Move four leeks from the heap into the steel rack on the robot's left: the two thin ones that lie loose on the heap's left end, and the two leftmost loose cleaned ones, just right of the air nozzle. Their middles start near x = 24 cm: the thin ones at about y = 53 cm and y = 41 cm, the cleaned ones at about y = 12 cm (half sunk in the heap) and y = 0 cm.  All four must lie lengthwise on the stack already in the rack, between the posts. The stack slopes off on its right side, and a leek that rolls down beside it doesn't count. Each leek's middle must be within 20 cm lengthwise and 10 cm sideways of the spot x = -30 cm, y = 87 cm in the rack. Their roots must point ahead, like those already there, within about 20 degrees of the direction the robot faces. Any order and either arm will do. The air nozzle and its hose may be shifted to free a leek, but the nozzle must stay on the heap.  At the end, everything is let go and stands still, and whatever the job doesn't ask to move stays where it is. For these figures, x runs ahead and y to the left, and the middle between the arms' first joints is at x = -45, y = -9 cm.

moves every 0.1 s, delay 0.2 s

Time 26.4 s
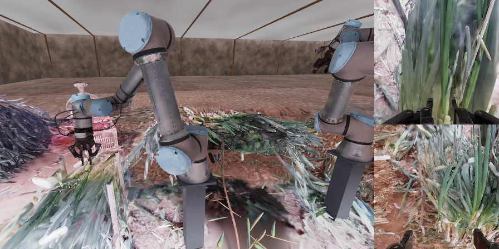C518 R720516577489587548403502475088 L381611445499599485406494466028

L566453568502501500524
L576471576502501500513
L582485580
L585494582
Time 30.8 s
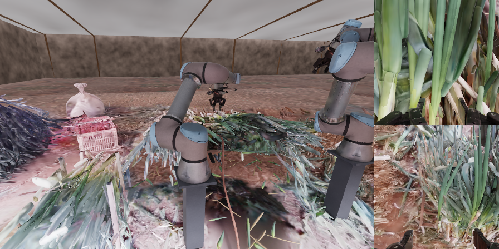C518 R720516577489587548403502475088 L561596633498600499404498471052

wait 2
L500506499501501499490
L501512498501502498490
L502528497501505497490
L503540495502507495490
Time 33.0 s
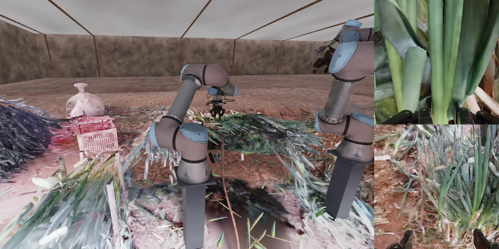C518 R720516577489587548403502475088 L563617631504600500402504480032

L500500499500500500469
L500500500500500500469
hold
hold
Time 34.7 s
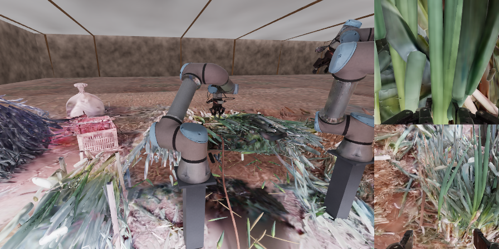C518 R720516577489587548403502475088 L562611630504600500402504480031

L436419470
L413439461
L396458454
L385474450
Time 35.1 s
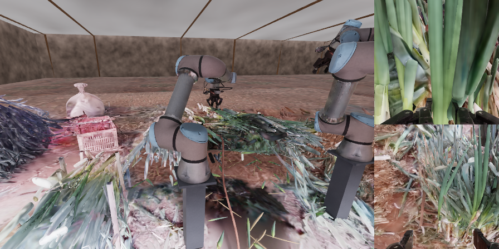C518 R720516577489587548403502475088 L553591626504600500402504480031

L378484448
L375491447
L373494446
L373496446
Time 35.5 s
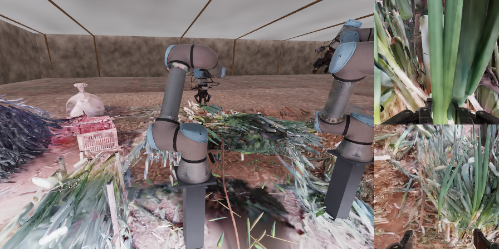C518 R720516577489587548403502475088 L526583614504600500402504480031

L372496446
L372497445
L373497445
L374497442
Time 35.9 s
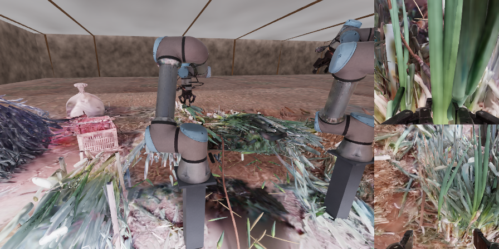C518 R720516577489587548403502475088 L495583601504600500402504480031

L375497440
L378497434
L380498430
L385498423
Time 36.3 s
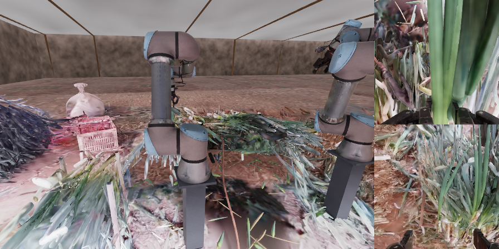C518 R720516577489587548403502475088 L465582587504600500402504480031

L388499417
L394499410
L399500404
L407500398499499500490
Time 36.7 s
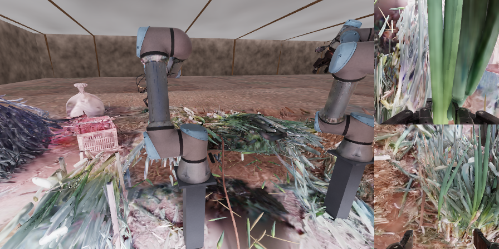C518 R720516577489587548403502475088 L437582569504600500402504480031

L413500392
L420501387
L426501382498499500490
L434502378
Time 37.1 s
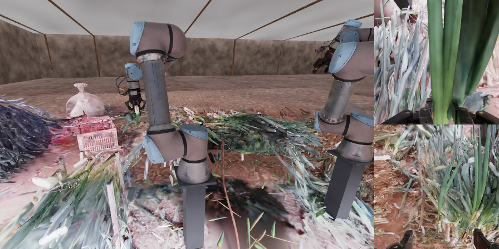C518 R720516577489587548403502475088 L414582545505600499402504480031

L440502375497500500490
L446502372
L450503370
L453503368498500500490
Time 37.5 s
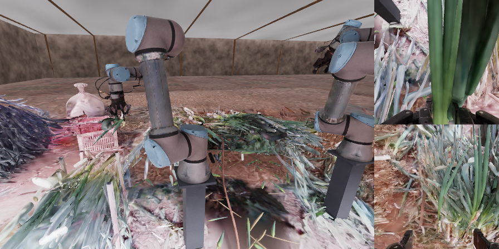C518 R720516577489587548403502475088 L397583516505600498402504479031

L454504368498500500490
L455508368497499500490
L455512369496499500490
L459527378497499500490
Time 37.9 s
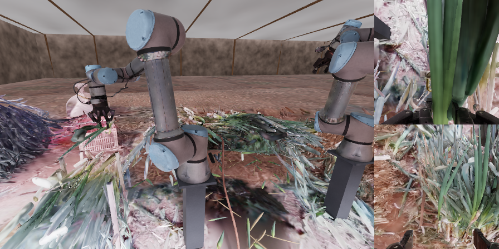C518 R720516577489587548403502475088 L385584484505600495402504479031

L462541387497499500490
L471562412
L478578433
L487586457
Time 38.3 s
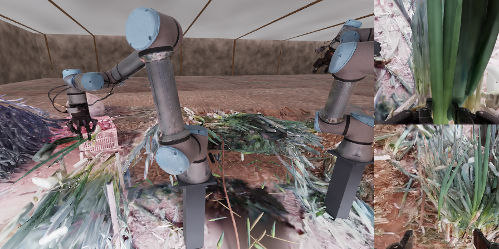C518 R720516577489587548403502475087 L375590454506600493403504478031

L492590474
L496579486
L499568493
L500553497
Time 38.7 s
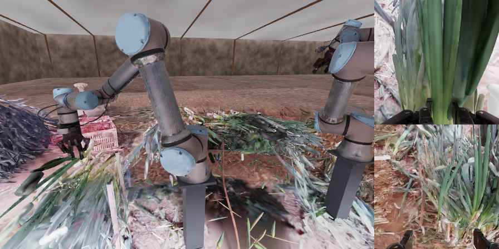C518 R720516577489587548403502475087 L371609442506600492403504478031

L500542498
L500528499
L500517499
L500509499
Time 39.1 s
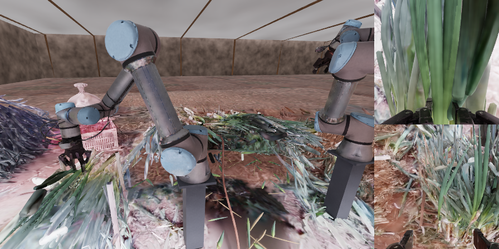C518 R720516577489587548403502475087 L371623441506600492403504478031

L500504500
hold
hold
hold
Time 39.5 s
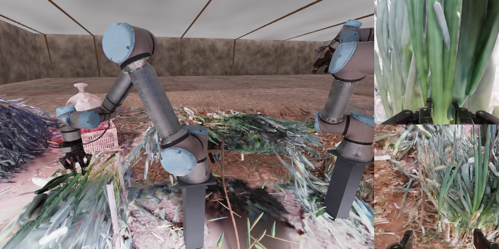C518 R720516577489587548403502475087 L371627441506600492403504478031

hold
L500498500500500500518
L500498500500500500518
L500498500500500500518
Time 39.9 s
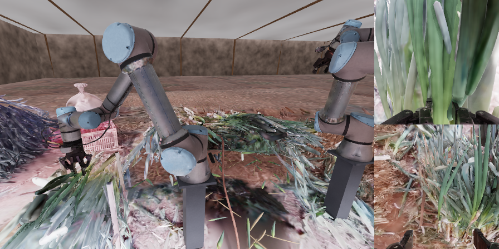C518 R720516577489587548403502475087 L371627441505600492403503478031

L500498500500500500518
L499498500500500500516
hold
hold
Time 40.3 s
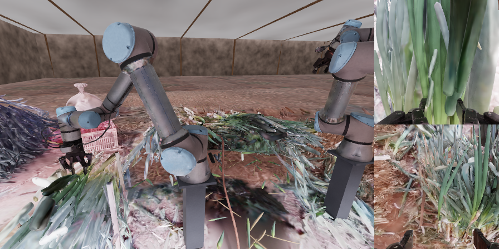C518 R720516577489587548403502475087 L371627441506600492403504478048

hold
L500494501
L501488502
L503469504
L504452507
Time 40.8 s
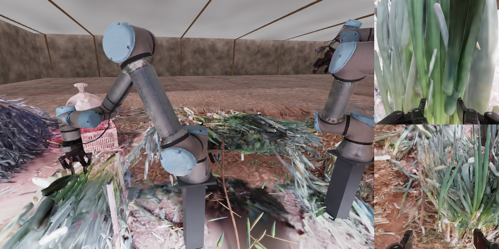C518 R720516577489587548403502475087 L371626441506600492403504478048

L510436514
L516424521
L529424534500500500504
L541427545
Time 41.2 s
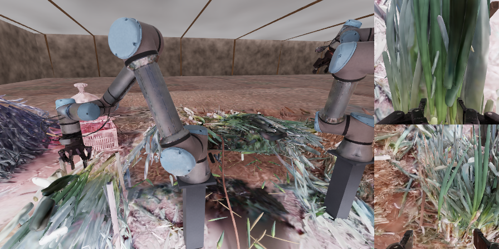C518 R720516577489587548403502475087 L372616442505600492403504478048

L556443559501501501500
L567459569
L577477575
L582490579
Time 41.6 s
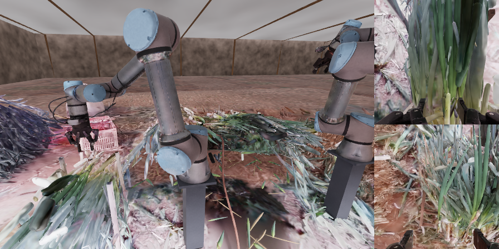C518 R720516577489587548403502475087 L380598453505600492403503478051

L585498581501500500500
L586503582
L587505582502500500500
L586506583
